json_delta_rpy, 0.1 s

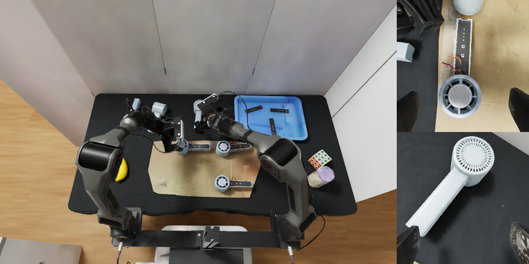R 431 -2 93, 54 17 -83, 52 -83 17, 84. L 318 116 119, 1 -54 -84, -100 -6 2, 86. Camera -110 30 1013, 46 1 -89, 2 -100 0

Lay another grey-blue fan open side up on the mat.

{"right": {"position": {"x": 6.6, "y": 1.5, "z": -1.2}, "rotation": {"roll": 1.2, "pitch": -1.3, "yaw": -2.7}, "grip": 0.85}, "left": {"position": {"x": -3.5, "y": -2.1, "z": 9.3}, "rotation": {"roll": -0.9, "pitch": 1.5, "yaw": 2.8}}}
